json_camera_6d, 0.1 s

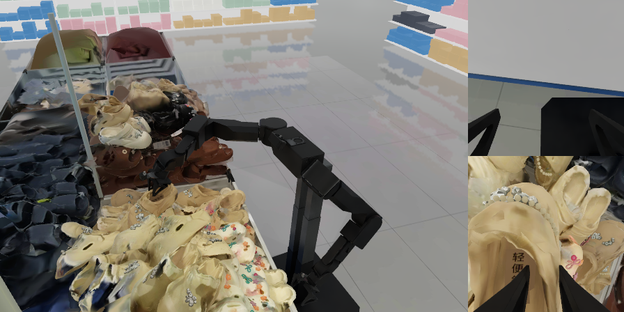R -361 157 1594, -45 82 35, -63 -57 53, 32. L 300 657 1697, -66 74 15, -39 -51 77, 99. Base. Camera 2191, 0 -84 -55
{"right": {"position": [-0.361, 0.157, 1.594], "rotation": [-0.634, -0.017, -0.773, -0.630, -0.568, 0.529], "gripper": 0.032}, "left": {"position": [0.300, 0.657, 1.697], "rotation": [-0.646, -0.445, -0.620, -0.390, -0.507, 0.769], "gripper": 0.099}, "base": [0.000, 0.000, 0.000]}

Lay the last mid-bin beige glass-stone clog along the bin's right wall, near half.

{"right": {"position": [-0.359, 0.153, 1.595], "rotation": [-0.634, -0.023, -0.773, -0.629, -0.566, 0.533], "gripper": 0.000}, "left": {"position": [0.300, 0.657, 1.697], "rotation": [-0.645, -0.447, -0.620, -0.389, -0.506, 0.770], "gripper": 0.099}, "base": [0.000, 0.000, 0.000]}
